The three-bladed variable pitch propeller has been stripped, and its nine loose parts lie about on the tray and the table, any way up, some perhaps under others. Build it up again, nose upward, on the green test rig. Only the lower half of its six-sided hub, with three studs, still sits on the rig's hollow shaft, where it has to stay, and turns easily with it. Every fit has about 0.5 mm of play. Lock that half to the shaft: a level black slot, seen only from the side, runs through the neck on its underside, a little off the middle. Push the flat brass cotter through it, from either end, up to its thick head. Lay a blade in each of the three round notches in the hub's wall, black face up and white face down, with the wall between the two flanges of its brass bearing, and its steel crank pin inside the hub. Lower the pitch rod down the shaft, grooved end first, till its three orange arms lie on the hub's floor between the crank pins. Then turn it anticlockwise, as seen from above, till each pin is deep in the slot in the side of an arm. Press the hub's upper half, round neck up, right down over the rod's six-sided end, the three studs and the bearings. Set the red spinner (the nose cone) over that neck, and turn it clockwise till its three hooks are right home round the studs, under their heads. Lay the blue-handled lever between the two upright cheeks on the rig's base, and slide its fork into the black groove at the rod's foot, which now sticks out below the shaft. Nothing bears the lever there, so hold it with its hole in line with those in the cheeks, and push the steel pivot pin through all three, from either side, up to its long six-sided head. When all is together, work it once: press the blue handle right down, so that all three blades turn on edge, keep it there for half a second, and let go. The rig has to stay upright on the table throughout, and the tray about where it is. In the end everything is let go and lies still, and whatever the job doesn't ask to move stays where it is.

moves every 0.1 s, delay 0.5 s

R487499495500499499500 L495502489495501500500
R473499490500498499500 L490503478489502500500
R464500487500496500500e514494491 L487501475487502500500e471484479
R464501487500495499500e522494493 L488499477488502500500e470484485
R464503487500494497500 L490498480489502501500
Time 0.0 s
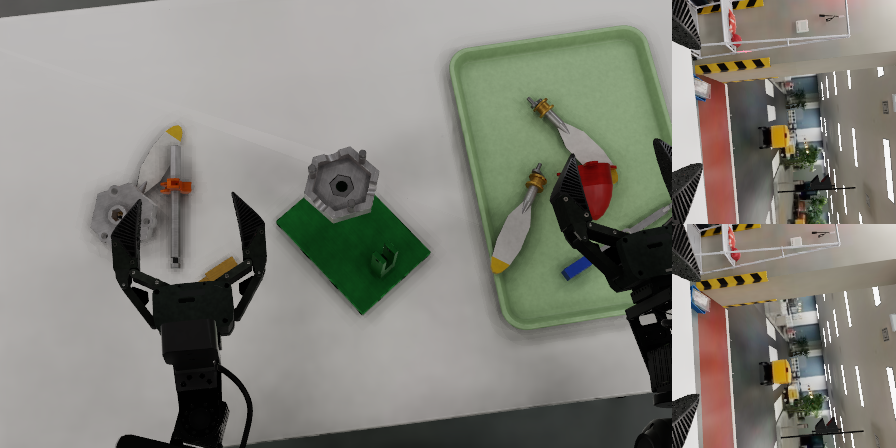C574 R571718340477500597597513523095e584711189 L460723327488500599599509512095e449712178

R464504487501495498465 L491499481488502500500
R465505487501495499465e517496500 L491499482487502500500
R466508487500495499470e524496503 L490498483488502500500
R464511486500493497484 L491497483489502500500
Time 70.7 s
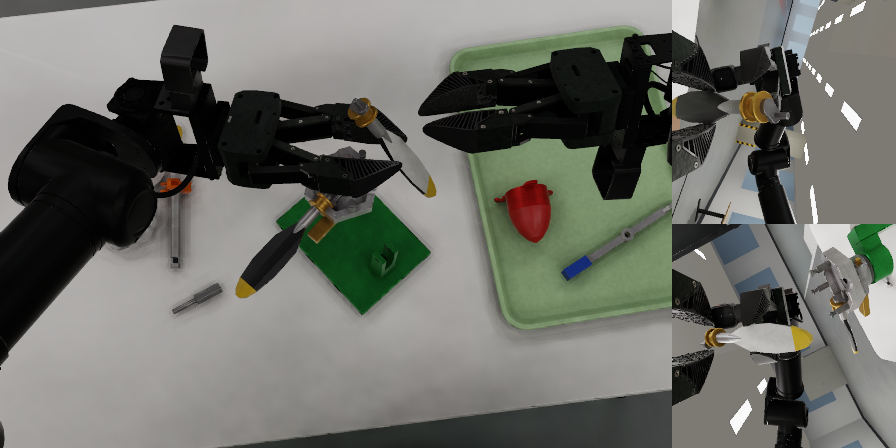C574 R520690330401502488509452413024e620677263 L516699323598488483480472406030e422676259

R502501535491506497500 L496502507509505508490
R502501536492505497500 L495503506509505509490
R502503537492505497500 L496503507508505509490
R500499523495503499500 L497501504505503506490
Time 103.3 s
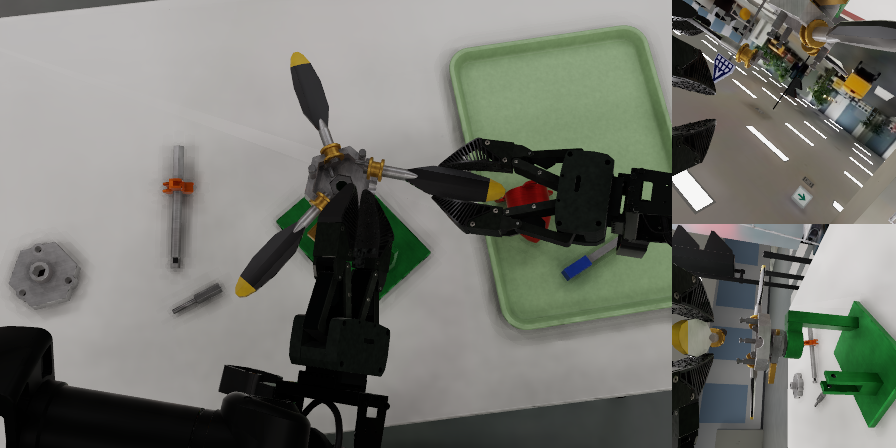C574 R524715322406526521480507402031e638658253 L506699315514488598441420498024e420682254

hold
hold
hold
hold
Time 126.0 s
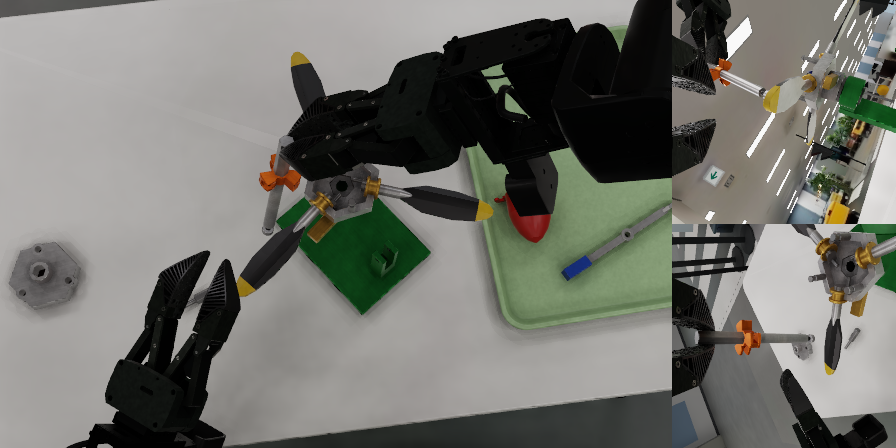C574 R489686320421561507471472409013e612639281 L471712304536477590418538542024e400687203

R511503503504505495490 L507492515497494492500
R505505502502502498490e501506500 L505493512498496494500e512511500
R502507500501501499490e500509501 L504495511498497496500e511509500
R501508499 L503495510499497496500
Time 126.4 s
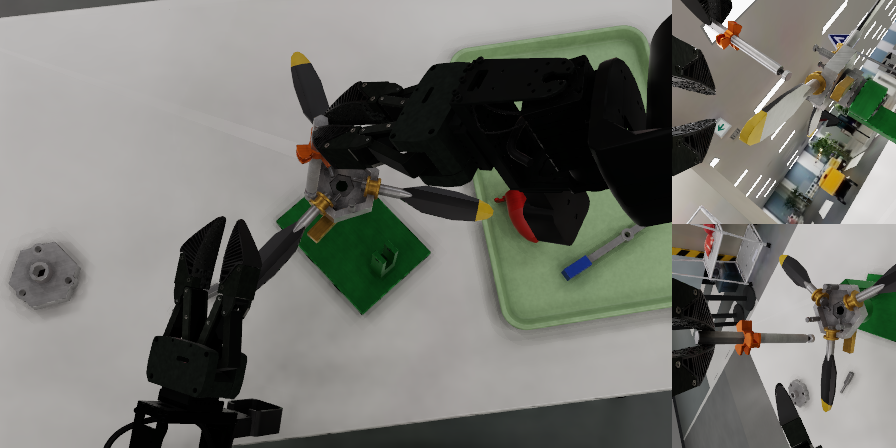C574 R498683325434568533449492414013e616635278 L475710313517481597422557525024e408695205

R500507499 L503495508499497496500
R500506500501501499490 L503496508499497497500
R500506499 L502496508499498498500
R500507498 L502495508499498498500
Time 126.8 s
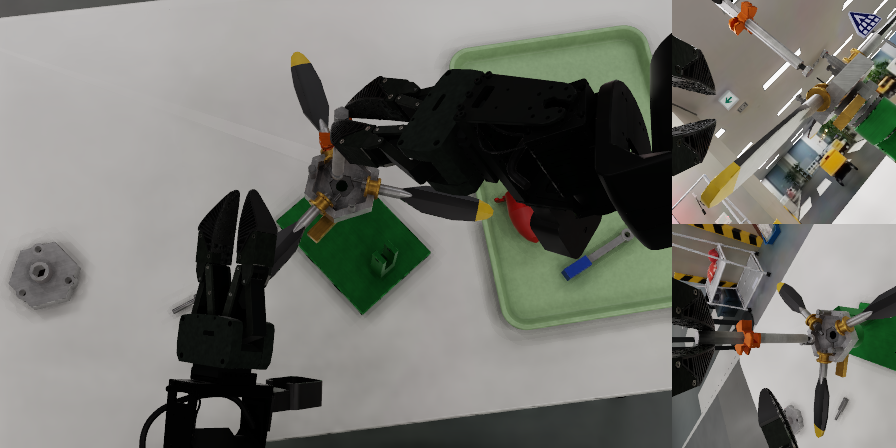C574 R501684326439569539445498417013e617635278 L477708318509483598426565518024e413700207

R500506499 L502496507499498497500
R500504499 L502495504
R500502499 L500497502
L500497502
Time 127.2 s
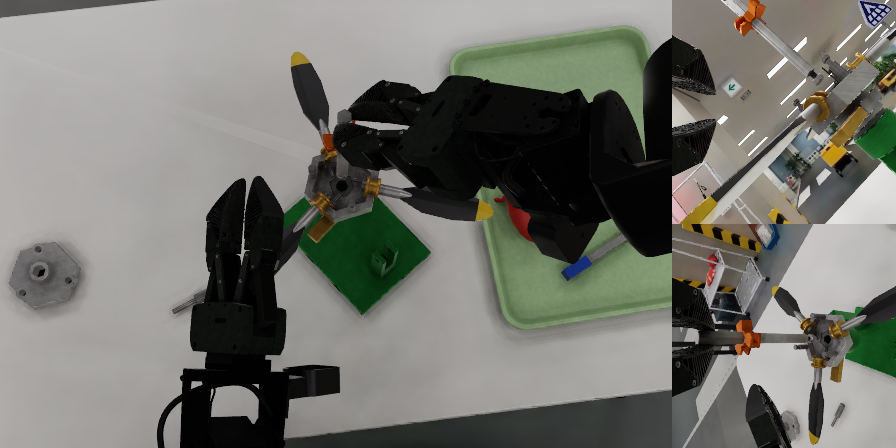C574 R501686326440569541444500417013e617637278 L478708322504485599429569513024e417703208

L500497501
L500497501
L500498501
L500498501
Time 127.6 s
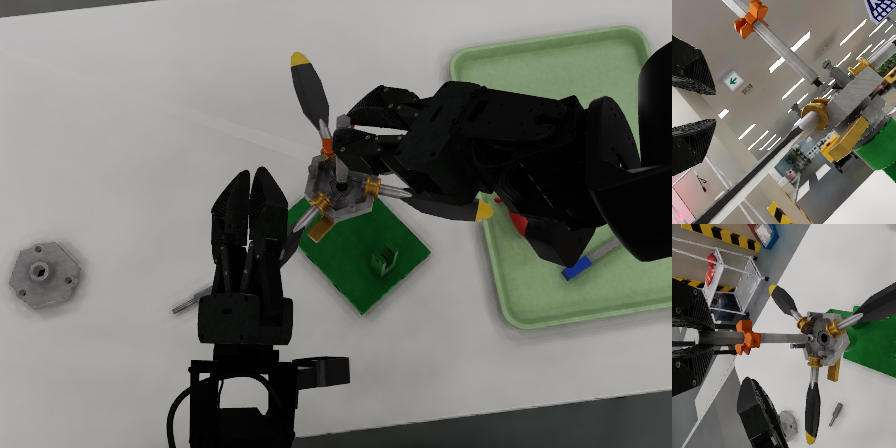C574 R501688326440569540444500417013e617637278 L479707323502486599430571511024e418704209

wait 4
R500503501
R500506501
R500507500
R500507500
R500508500
R501508500
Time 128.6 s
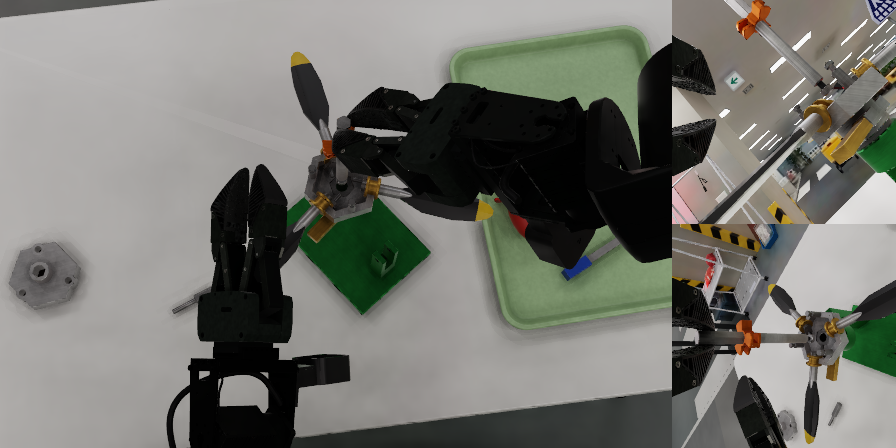C574 R501688326440569540444500417013e617638278 L478707324502486599430571511024e418704209

R501504499
R500501500
hold
hold
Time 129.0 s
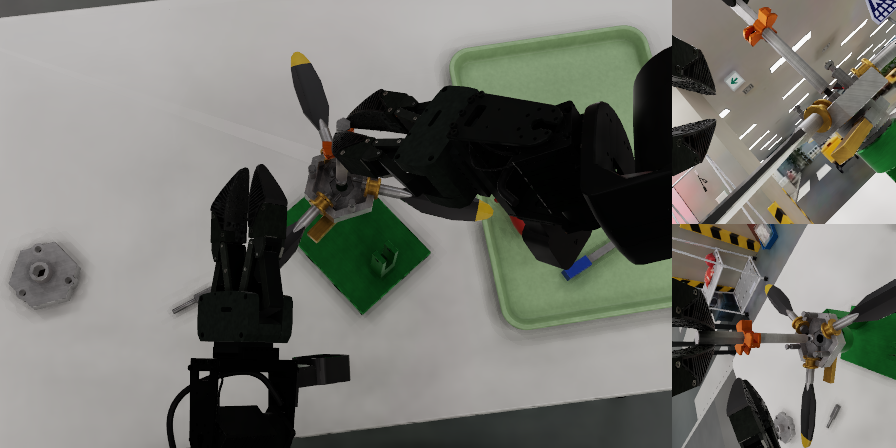C574 R501691327440569541444500417013e617639278 L478707324502486599430571511024e418704209

R499502500
R499503499
R500506499
R500506499
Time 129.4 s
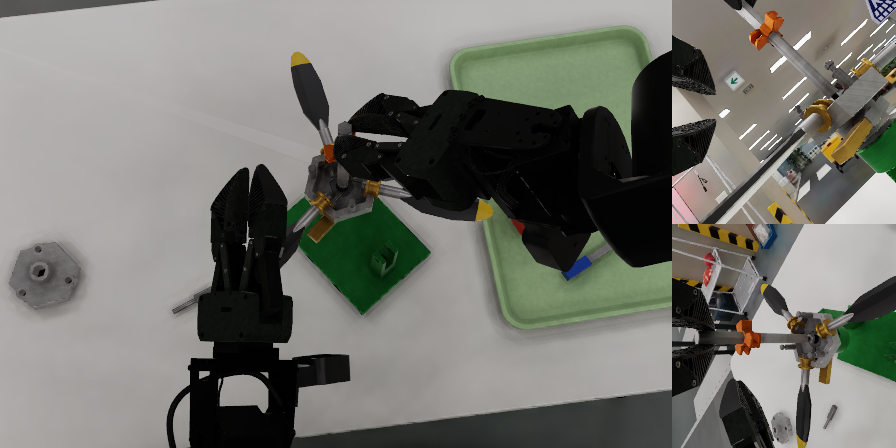C574 R501692326440569540444500417013e617640278 L478707324502486599430571511024e418704209

R500507499
R500507499
R500505499
hold
hold
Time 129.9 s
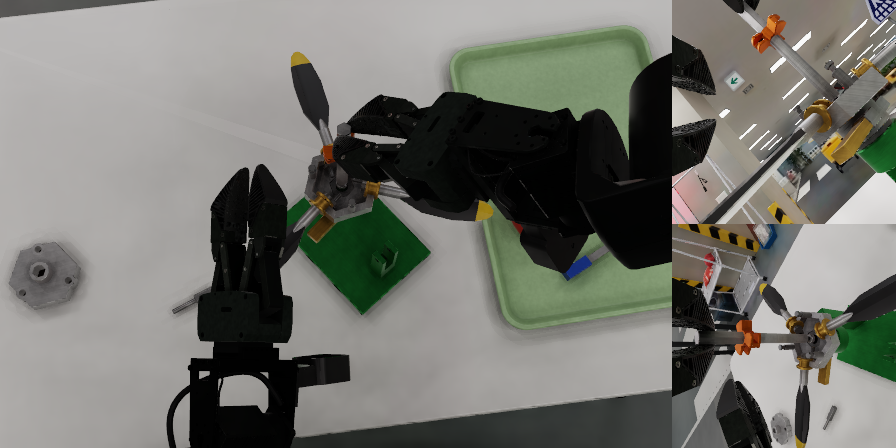C574 R501694326440569540444500417013e617641278 L478707324502486599430571511024e418704209

hold
R500509500
R500518500
R501523499
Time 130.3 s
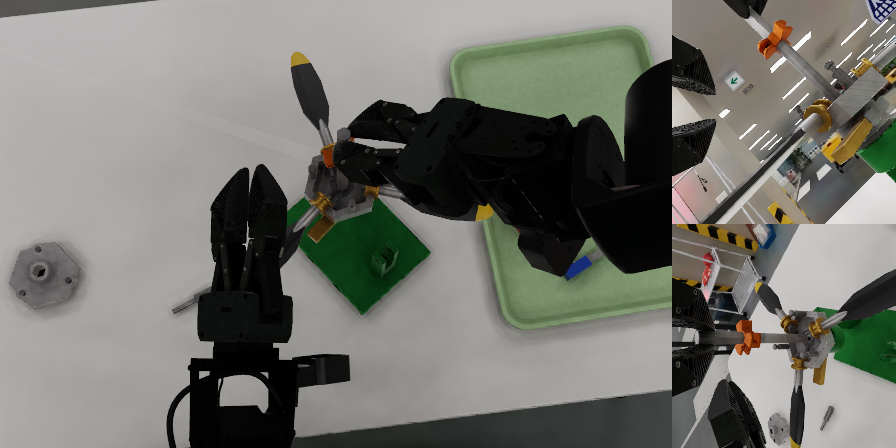C574 R501696326440569540444500417013e617642278 L478707324502486599430571511024e418704209

R501523499
R500523499
R500523499
R500523499
R500521500
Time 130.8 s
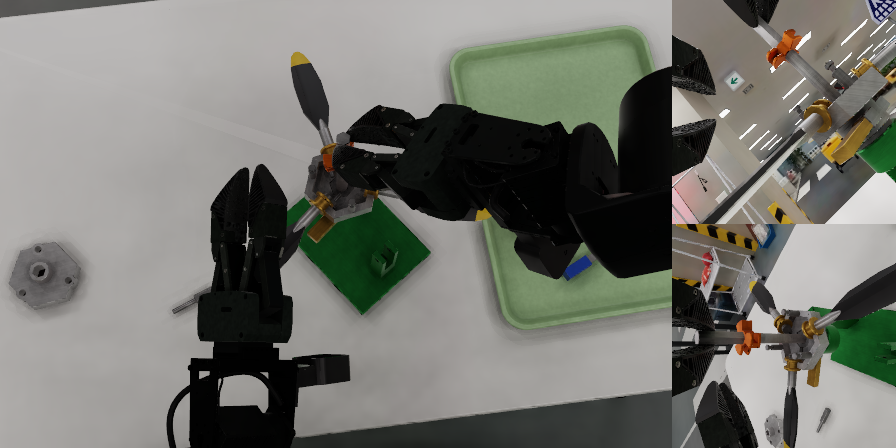C574 R501700327440569541444500417013e617644277 L478707324502486599430571511024e418704209

R500515500
R500512500
R500511500
R500510500
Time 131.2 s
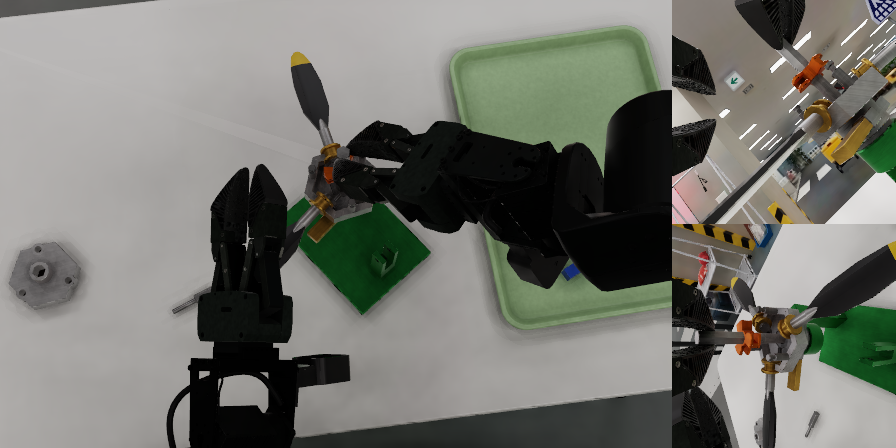C574 R501710326440569541444500417013e617648277 L478707324502486599430571511024e418704209

R500507500
R500506500
R500507500
R500506500
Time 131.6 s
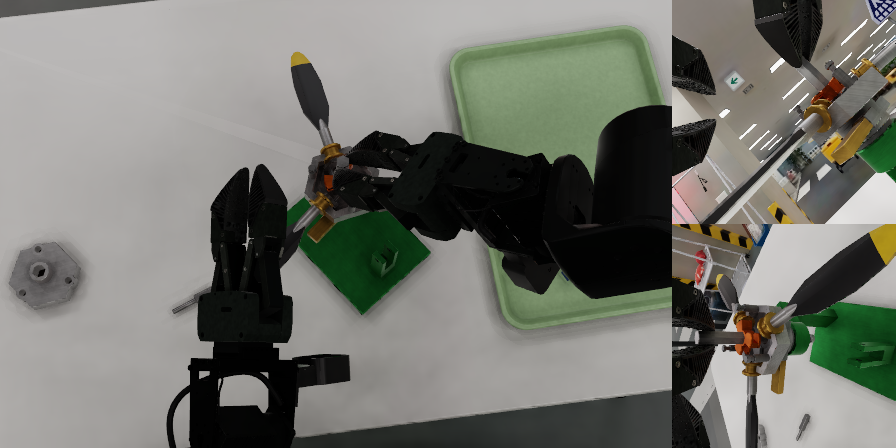C574 R501715326440569540444500417013e617651277 L478707324502486599430571511024e418704209

R500504500500493500490
R500502500500486500490
R502501500500484499490
R502501500500483499490
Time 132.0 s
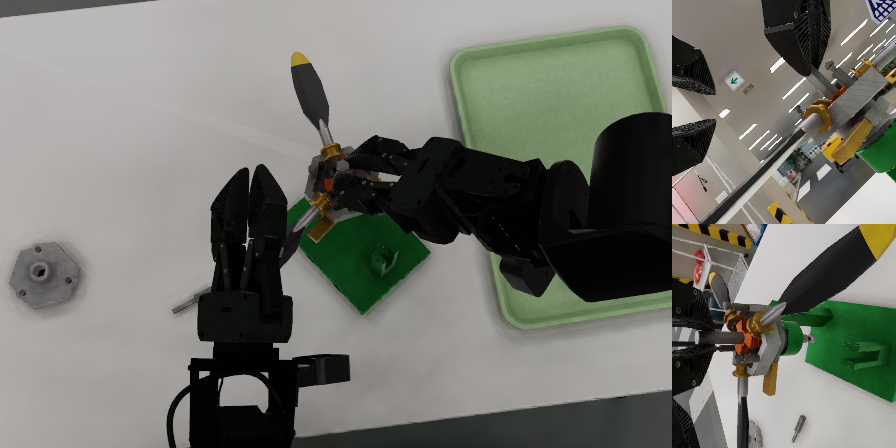C574 R501718327440569540444500417013e617652277 L478707324502486599430571511024e418704209

R501502500500483499490e498499502
R501502501500484499490e496501503
R501501501499484499490
R501501501499484499490
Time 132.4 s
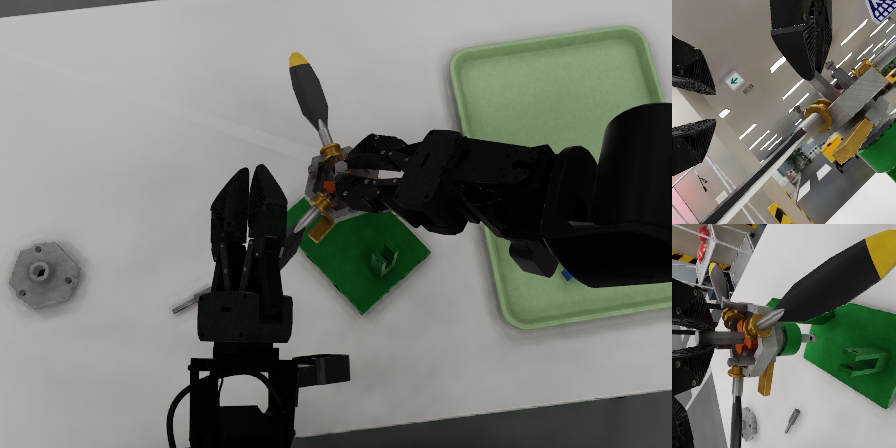C574 R500718326434569530459500409013e617651277 L478707324502486599430571511024e418704209

R501502501500484499490
R501502501500483500490
R501502501500483500490
R501502502500484499490
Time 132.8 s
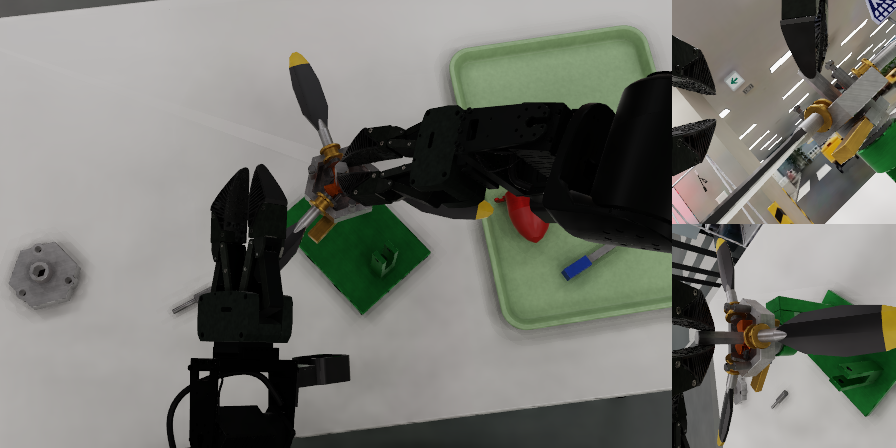C574 R500718326429569512483500401013e616650278 L478707324502486599430571511024e418704209

R500502502500484499490
R500501502500483499490
R500502502500483499490
R500502502500484500490
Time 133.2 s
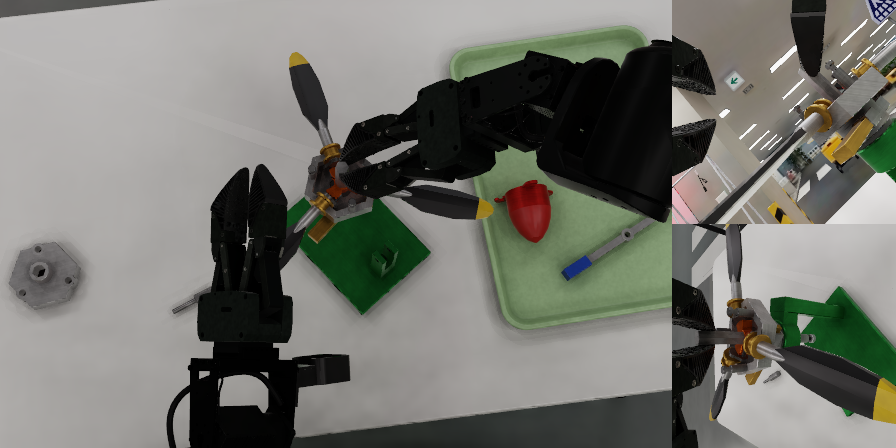C574 R500718326428569493509500400013e612650280 L478707324502486599430571511024e418704209

R499502502500484500490
R499502502500484499490
R499502502500491499490
R499502502
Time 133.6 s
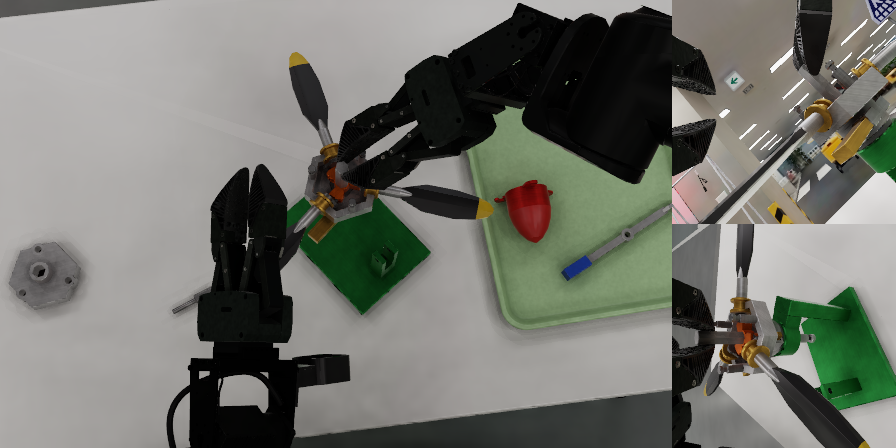C574 R501718325432569475535500406013e604650284 L478707324502486599430571511024e418704209

R499501502
R499501502
R500501502
hold
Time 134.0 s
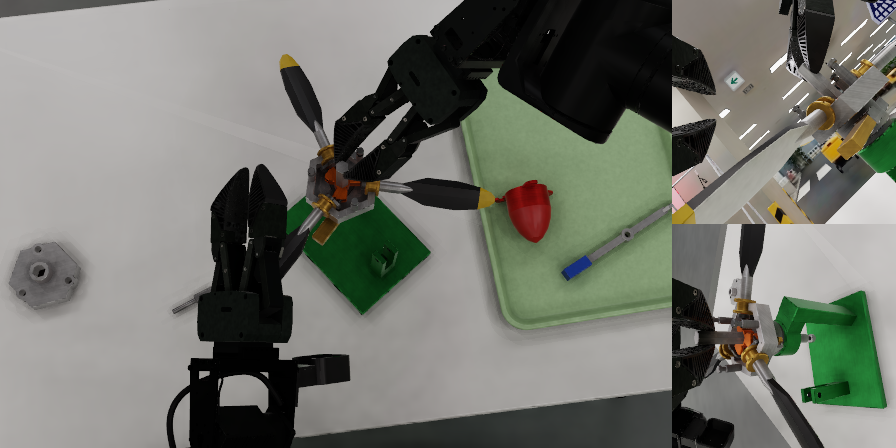C574 R501718325439569461553500415013e596652287 L478707324502486599430571511024e418704209

hold
hold
hold
hold
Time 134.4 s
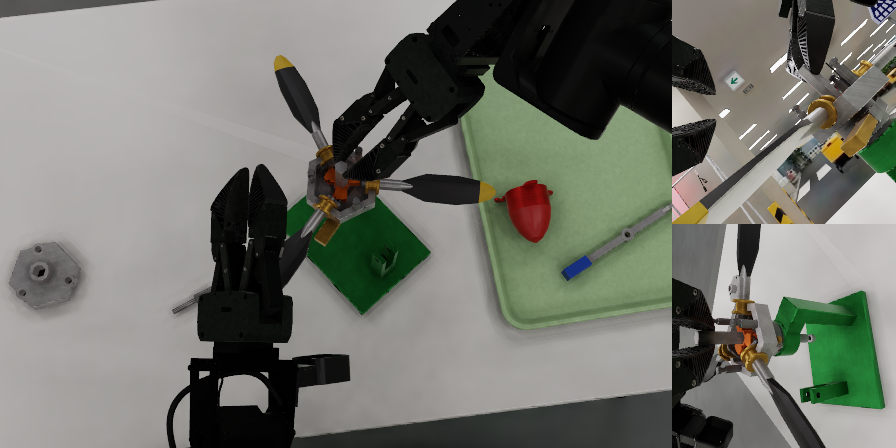C574 R501718325439569461554500416013e595652287 L478707324502486599430571511024e417703209

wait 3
R499501501500501500514 L488509497496500503500
R499501501500501500513 L476518495492501505500
R506494504500500500511 L470522493489501506500
R512487506 L472521492488501507500
R511485509 L478518492489501506500
R509484509499504501500 L478518492488502506500
R509483508496506502500 L475520492486502507500
R507487507497505502500 L480514494490501506500
R502486509495508502500 L481512495489501506515
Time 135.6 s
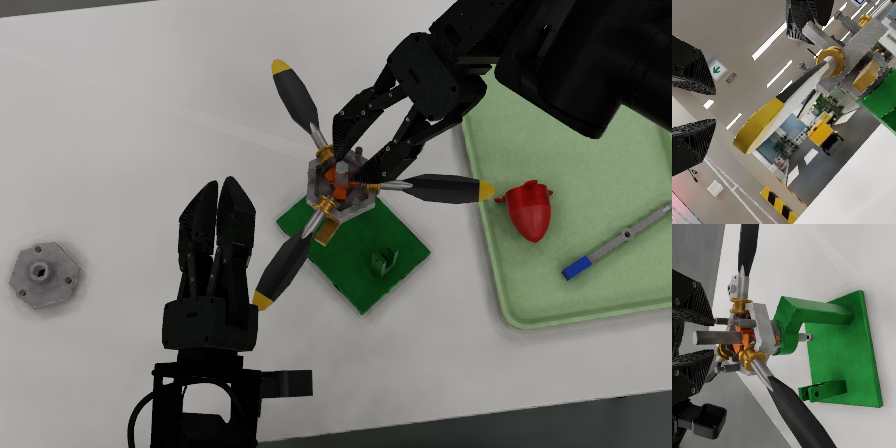C574 R502718326440569461553499415024e595652287 L469713322503498600426567504024e409696207

R500483511491513503500 L476519494485502507515
R500487508494509503500 L482509496491501505511
R498488507494509503500 L483509496491501506505
R495486509491513504500 L477518494486502508500
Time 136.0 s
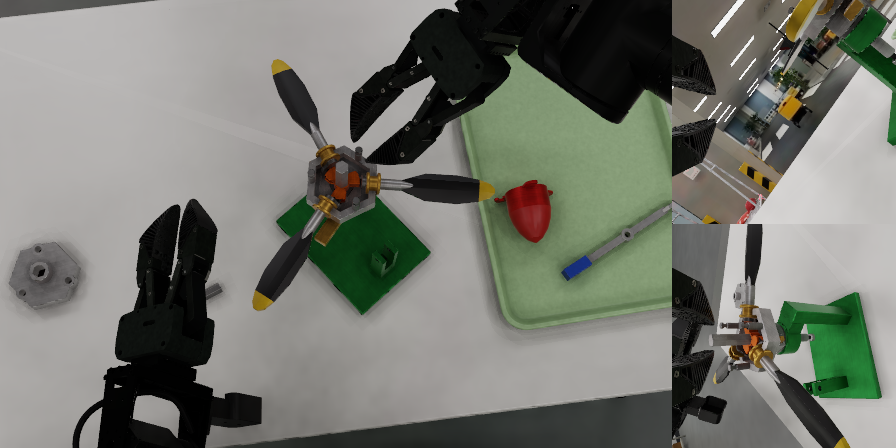C574 R506712330436567462548497413025e598650287 L458722318504518598419559493024e397682205

R495486510489515504500 L469517494485502509500
R494487509489515504500 L471516494485502509500
R493487509489515505500 L471517494484502509500
R493487508489515505500 L471516495484501509500
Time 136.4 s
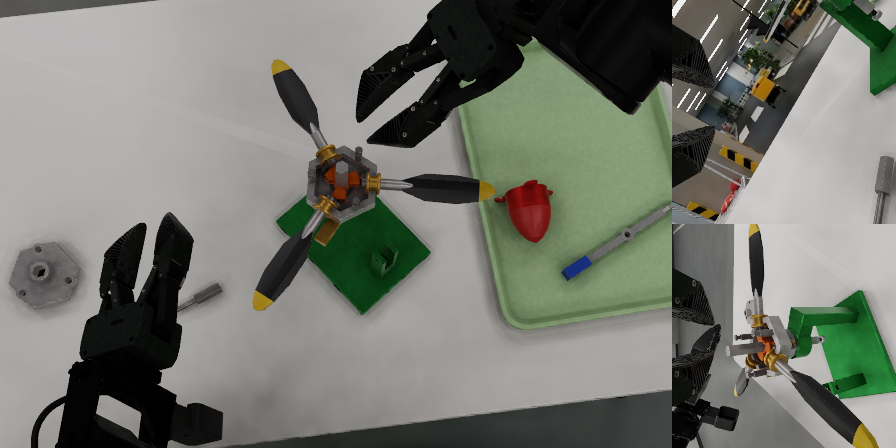C574 R505707333428561466534488407025e600649286 L451729316504536593415550484038e391671204

R496493504494508502500 L482507499492500506500
R496492504494507502500 L481508499492501506500
R493490507491512504500 L474518494487502507500
R495492504494509503500 L476510499491500506500
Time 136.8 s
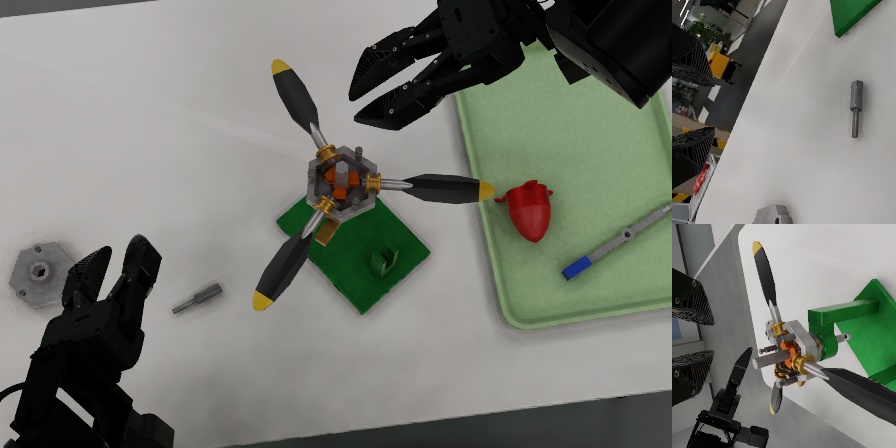C574 R502702338418551475513474404025e602649285 L439738312501558581409534476039e388659204

R496493503494508503500 L477511499492500506500
R493491506491510504500 L474517494488501507500
R494492505493508503500 L474514497490500506500
R495493505494508502500 L476512499493500504500
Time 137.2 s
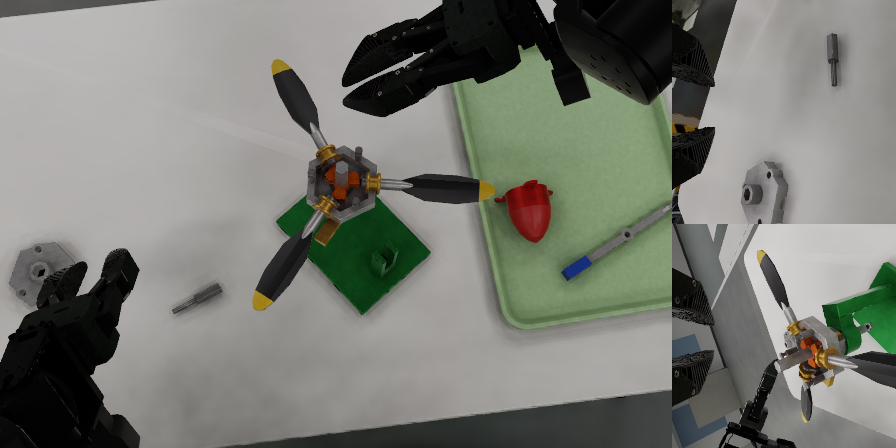C574 R500700340414547481501465406025e603650285 L432743309497570571406523474039e387655205

R494492504494508502500 L477514496493500504500
R495493503495506502500 L478513497493500504500
R496494502496504502500 L483510498494500503500
R497495502497504502500 L485508499496500503500
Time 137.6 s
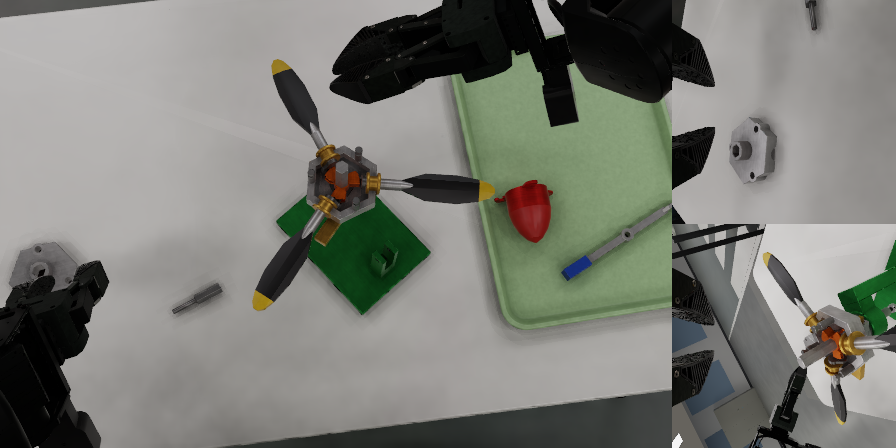C574 R498697343410541490489454412025e605651284 L421749307491581559404509472039e386654206

R498497501498503501500 L491505500
R497496501497503501500 L496502500
R495494503497504502500 L498501500
R494493503497504502500
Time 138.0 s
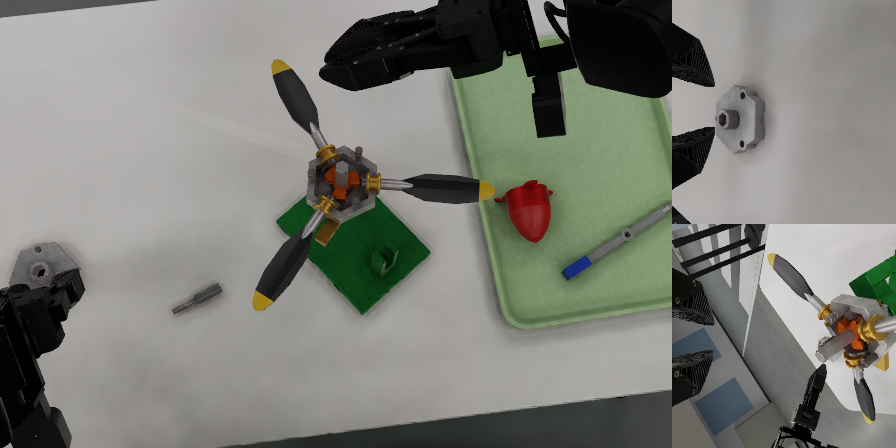C574 R496695345408539496481447417025e605652284 L413755305487586550404502473039e387655207

R494494502496504502500
R494494502496504502500
R494494503497504501500
R496495501498503501500
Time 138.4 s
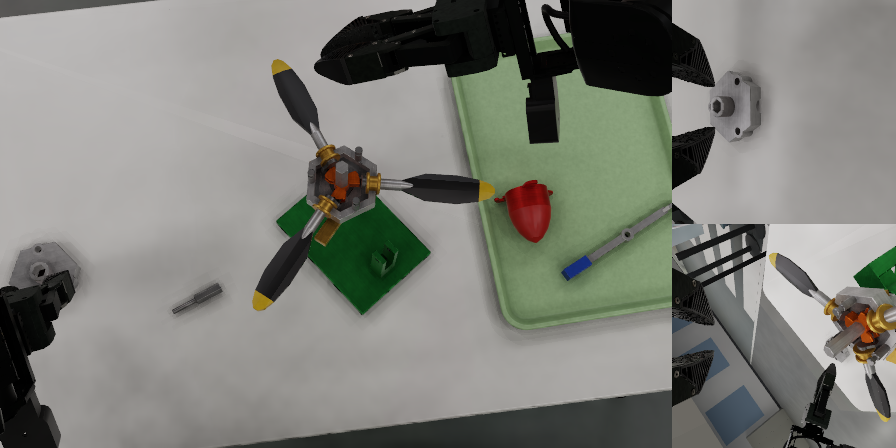C574 R495694346407538500478444420025e605652284 L411756304486586549404500473039e387655208

R497496499
R499498498
R500498499
R500498499
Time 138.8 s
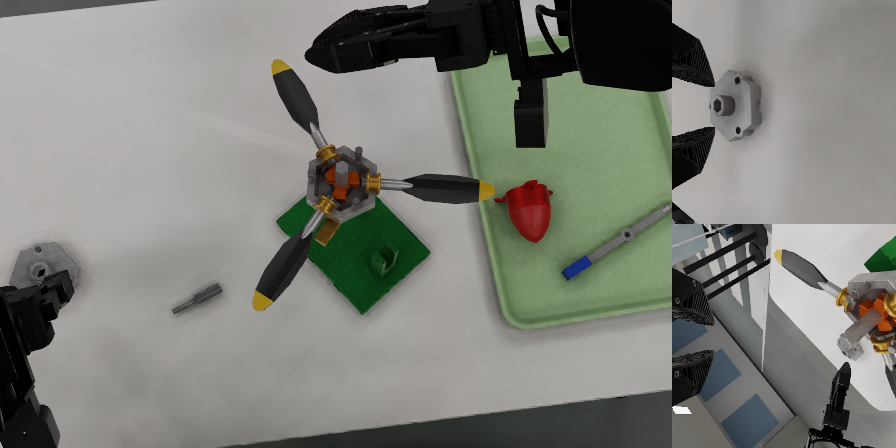C574 R493692349407536505472440425025e605653283 L411756304486586549404500473039e387655208

R500498499
hold
hold
hold
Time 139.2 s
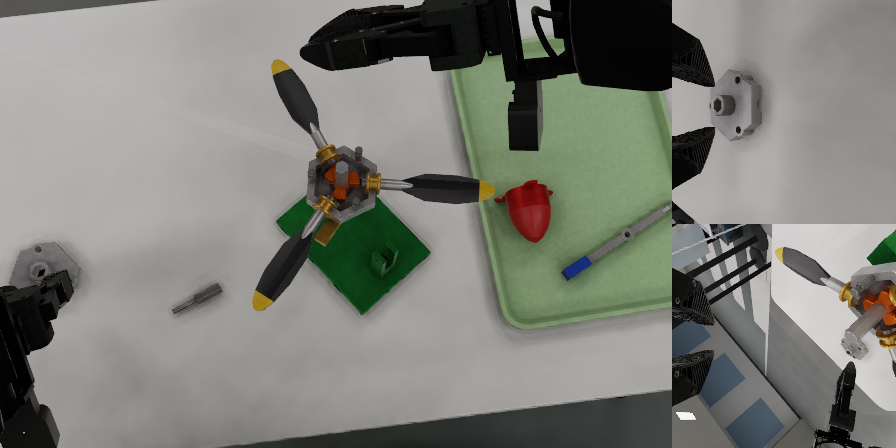C574 R492691348407536505472439426025e605653283 L411756305486586549404500473039e387656208

hold
L500506504
L500511508
L501511507
L499508506
L499507505
L499507504
L500504502
L500503502
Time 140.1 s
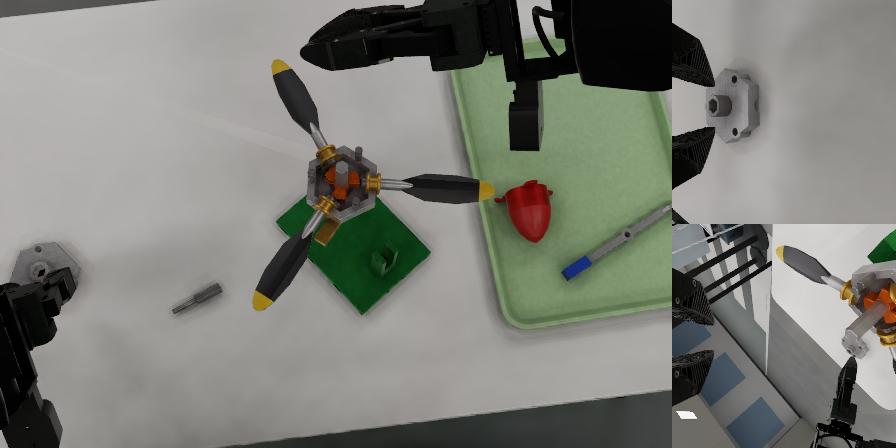C574 R492691348407536505472439426025e605653283 L411759307486586549404500473039e388659209

L500505503
L500506504
L500504503
L501501502500500500472
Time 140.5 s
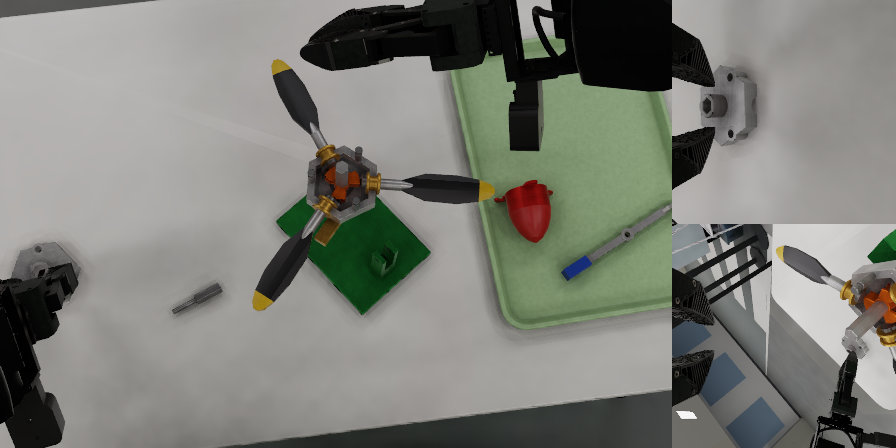C574 R492691348407536505472439426025e605653283 L410762308486586549404500472039e388661211

L501500500500500500472
L501500500500500500479
L500500500500500500489
L500500500500500500489
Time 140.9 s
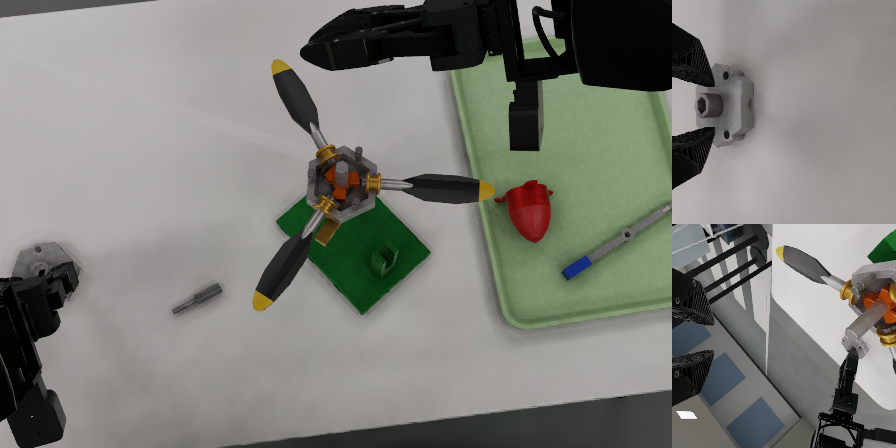C574 R492691348407536505472439426025e605653283 L410764309486586549404500472039e389663211

L501500500499500500488
hold
hold
hold
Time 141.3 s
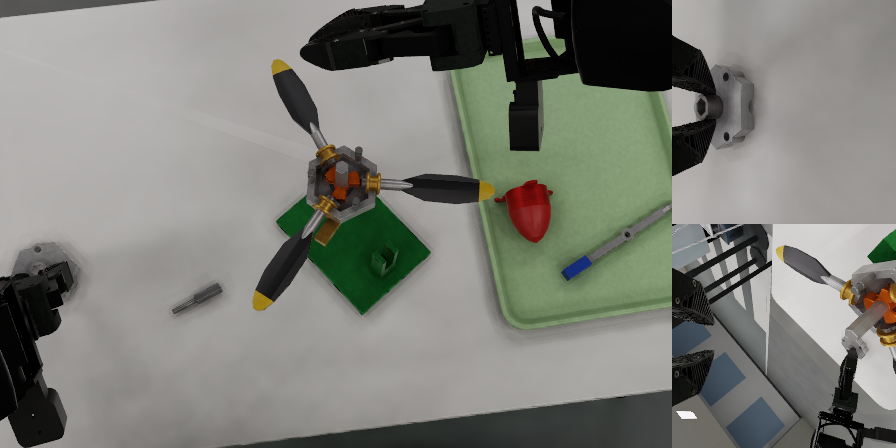C574 R492691348407536505472439426025e605653283 L410764309486586549404500472024e389663212

hold
L500488500
L500477500
L506466504501501499490
L513463505501502498490
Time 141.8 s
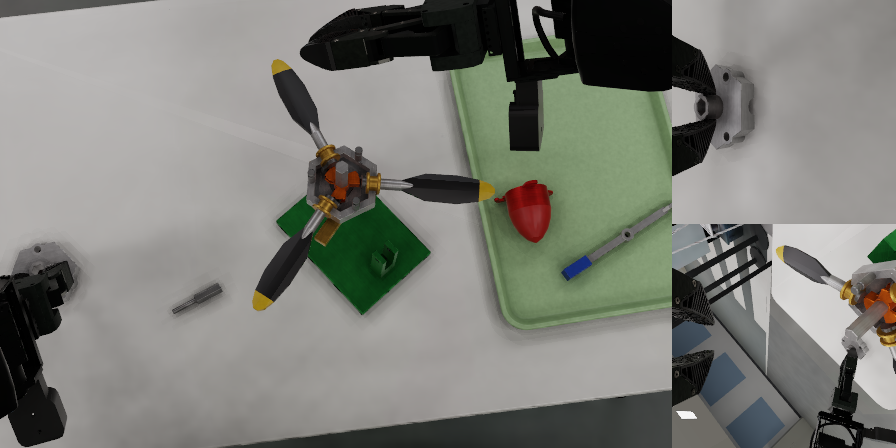C574 R492691348407536505472439426025e605653283 L410764309486586548404500472024e389662212

L526460507500504496490
L535458509500505495490
L541457511501507495490
L545460511500509495490
L546462511500511495490
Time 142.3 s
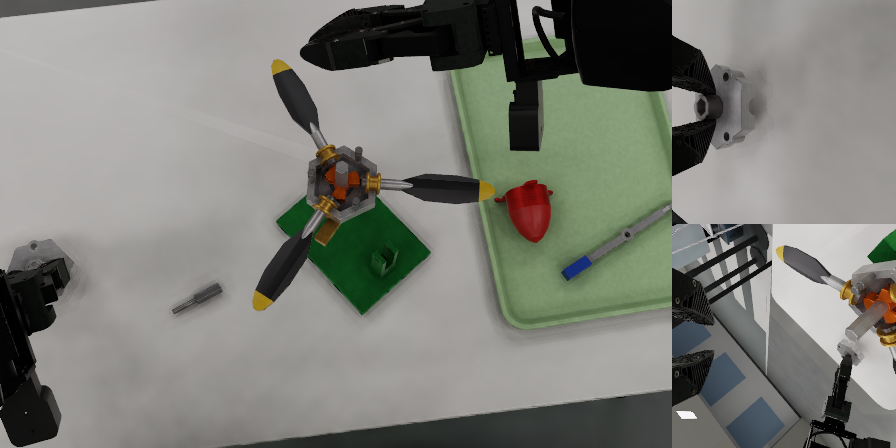C574 R492691348407536505472439426025e605653283 L413754309488587547404501473024e388659211

L546462512501511495490
L546464511501512496490
L547465511502514497490
L546466511502515499490
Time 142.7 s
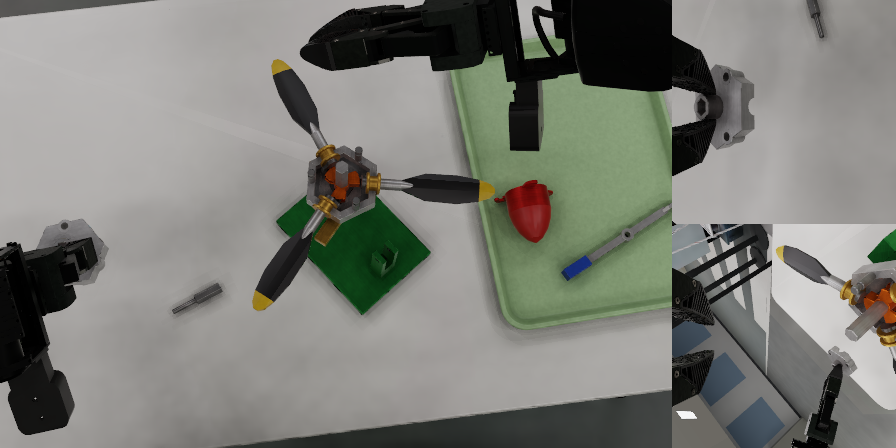C574 R492691348407536505472439426025e605653283 L429739311499589545402508482024e388658214

L546467511502515499490
L541473510503514500490
L533479509503511501490e517508528
L531481507502510501490e518506527
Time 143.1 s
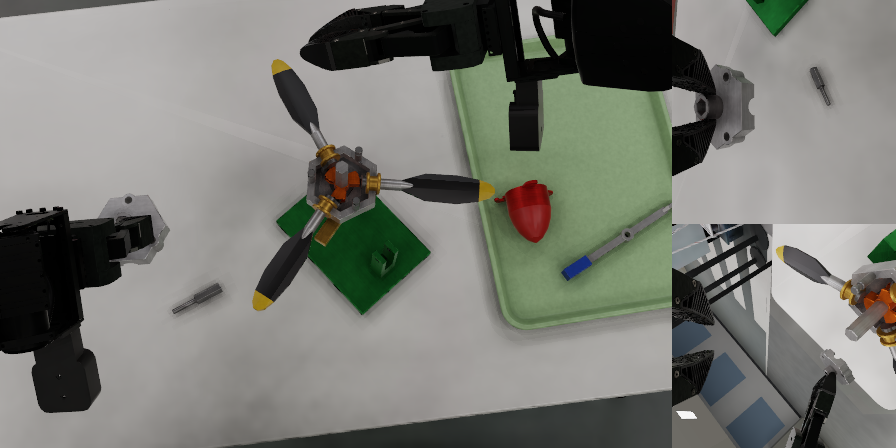C574 R492691348407536505472439426025e605653283 L448725315513589544401514501024e391662224

L520487505502507500490
L519487505502507501490
L526486505502509503490
L534482507503510502490
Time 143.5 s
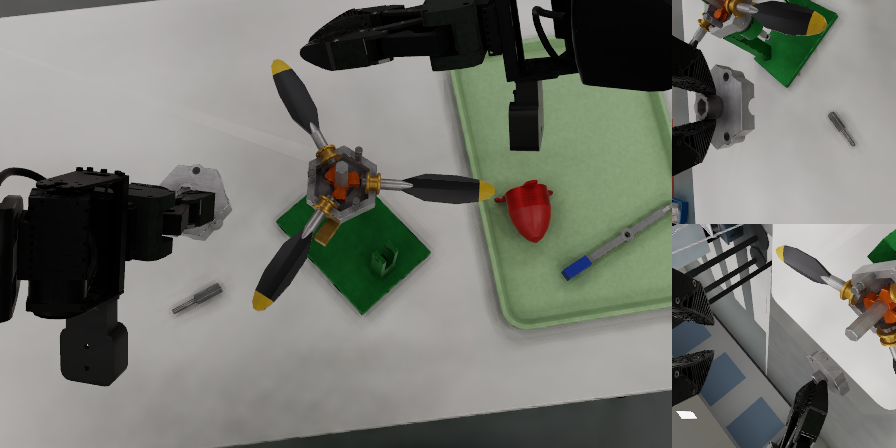C574 R492691348407536505472439426025e605653283 L465715319521588543403513520024e397665236

L520488505502506501490
L520490505502506502490
L526488506503508503490
L535485505503509503490
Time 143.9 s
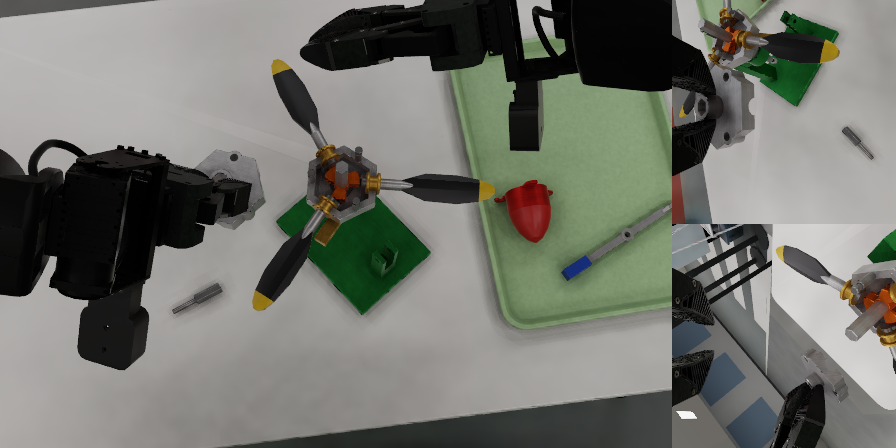C574 R492691348407536505472439426025e605653283 L473710320524587542405511530024e401666244

L520491504502505502490
L518495504502505502490
L518498505502505502490
L521497504502505502490
